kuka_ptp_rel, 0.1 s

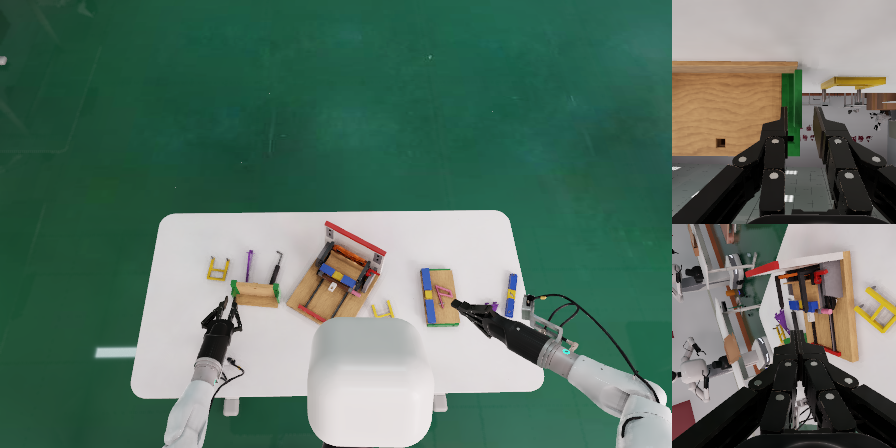R joints -87 20 66 45 16 -72 57, 465 -301 261, 59 68 -43, -32 -30 -90, 0. L joints 158 -66 -174 -69 -152 -7 39, 521 325 47, 90 -4 -43, 4 100 0, 20. Camera 75 8 1393, 47 1 -88, 4 -100 1

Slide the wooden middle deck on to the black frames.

R: GRIP(0.2)
L: PTP_REL {A1 -0.63, A2 -0.22, A3 0.02, A4 0.93, A5 0.10, A6 -0.34, A7 0.14}
L: GRIP(21.1)
